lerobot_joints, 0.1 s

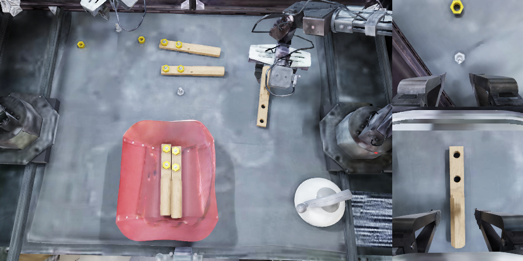R joints -40 0 34 14 64 -128, 145 -222 75, -24 3 -97, 15 99 0, 47. L joints 58 19 7 0 64 86, 359 244 75, 0 0 -100, -87 49 0, 32. Camera -246 -27 831, 30 1 -95, 3 -100 0
{"right_j1.pos": -40.2, "right_j2.pos": -0.1, "right_j3.pos": 33.6, "right_j4.pos": 13.6, "right_j5.pos": 63.6, "right_j6.pos": -127.7, "right_grip.pos": 75, "left_j1.pos": 57.5, "left_j2.pos": 19.1, "left_j3.pos": 6.6, "left_j4.pos": -0.4, "left_j5.pos": 64.0, "left_j6.pos": 86.1, "left_grip.pos": 51}

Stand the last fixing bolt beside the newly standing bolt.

{"right_j1.pos": -40.2, "right_j2.pos": -0.1, "right_j3.pos": 33.6, "right_j4.pos": 13.6, "right_j5.pos": 63.6, "right_j6.pos": -127.7, "right_grip.pos": 75, "left_j1.pos": 56.2, "left_j2.pos": 20.6, "left_j3.pos": 8.9, "left_j4.pos": -0.5, "left_j5.pos": 60.3, "left_j6.pos": 85.0, "left_grip.pos": 51}
